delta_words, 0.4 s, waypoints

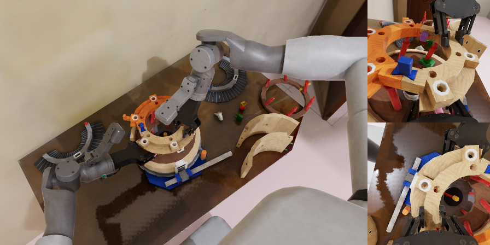R -8 703 357, -26 91 -33, -79 0 61, 24. L -97 760 332, 81 33 49, 57 -23 -79, 31. Camera 901, 0 88 48, 100 0 0

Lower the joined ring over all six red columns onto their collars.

R right 0 tipaway 0 close 14 L left 68 near 42 tipaway 0 close 1
